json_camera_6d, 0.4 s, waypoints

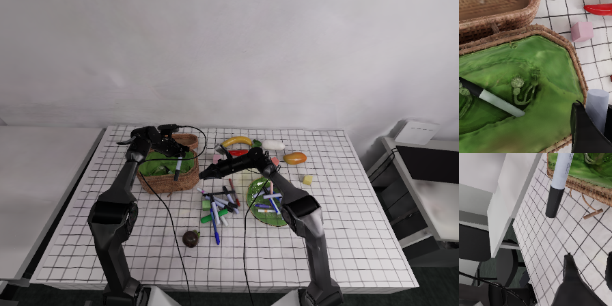R -100 90 838, -92 34 21, 29 22 93, 29. L -200 5 882, 31 27 91, 95 1 -33, 15. Camera 894, 3 -63 -78
{"right": {"position": [-0.100, 0.090, 0.838], "rotation": [-0.271, -0.916, 0.295, 0.288, 0.215, 0.933], "gripper": 0.029}, "left": {"position": [-0.200, 0.005, 0.882], "rotation": [0.093, -0.962, 0.255, 0.945, 0.005, -0.326], "gripper": 0.015}}

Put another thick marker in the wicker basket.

{"right": {"position": [-0.015, 0.106, 0.847], "rotation": [-0.523, -0.852, 0.010, 0.421, -0.248, 0.873], "gripper": 0.030}, "left": {"position": [-0.241, -0.023, 0.907], "rotation": [0.474, -0.859, 0.195, 0.880, 0.452, -0.148], "gripper": 0.000}}
